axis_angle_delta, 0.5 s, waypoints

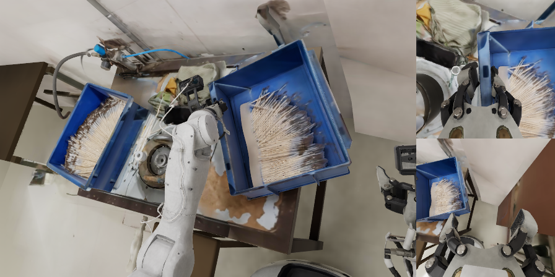R 460 -240 318, 83 14 -55, 17 -99 1, 120. L 643 289 116, 65 27 -71, 39 -92 1, 23. Camera 319 -174 881, 23 51 -83, 22 -86 -46

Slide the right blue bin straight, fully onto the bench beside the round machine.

left position: -5.1 -0.4 0.2; rotation: 0.05 -0.03 -1.00 12.2; gripper: 0.0
